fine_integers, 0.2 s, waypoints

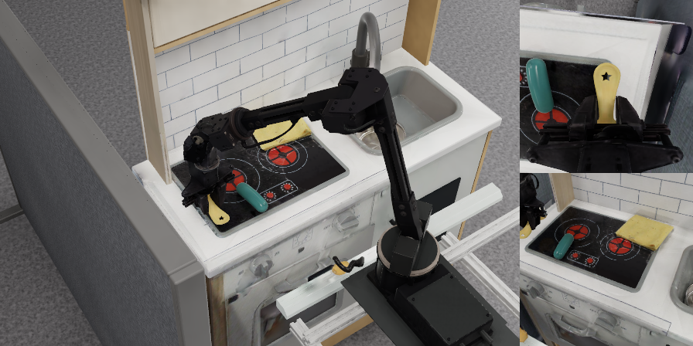R 268 197 120, 1 -1 -100, -12 99 -1, 19. Camera -501 575 1108, 58 -36 -73, -53 -85 0
26805,19665,12010,-1898,31279,-99,1923

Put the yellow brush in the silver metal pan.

26500,15315,12363,-1136,31332,-69,477
